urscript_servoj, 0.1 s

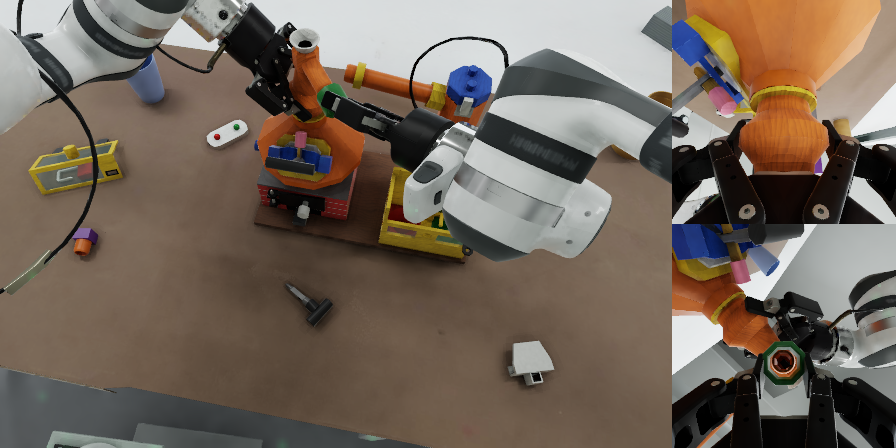R joints 71 2 -33 -116 128 153 92, 552 74 314, 49 85 -19, -53 47 71, 36. L joints -19 16 6 -92 -49 105 -77, 619 126 240, -8 -70 -71, 99 -12 1, 73. Camera 140 4 763, 45 8 -89, 19 -98 1
servoj([1.2338, 0.0344, -0.5821, -2.0266, 2.2334, 2.6629, 1.6010]) # right
rq_move(149) # right
servoj([-0.3344, 0.2845, 0.1078, -1.6095, -0.8511, 1.8355, -1.3525]) # left
rq_move(43) # left

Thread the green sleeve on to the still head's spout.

servoj([1.2342, 0.0292, -0.5815, -2.0346, 2.2325, 2.6629, 1.5994]) # right
rq_move(255) # right
rq_move(159) # left
